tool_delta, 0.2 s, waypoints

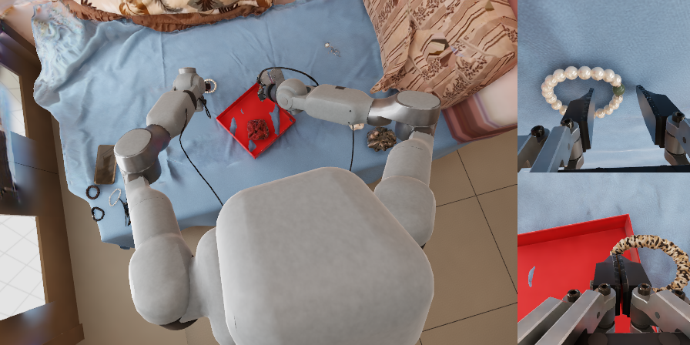R 10 1064 547, -29 84 46, 84 0 54, 5. L -245 1126 601, -4 87 50, -100 0 -9, 35. Camera 1137, 0 98 19, 100 0 0

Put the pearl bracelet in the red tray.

R468467495504500496495 L501504505500500500465
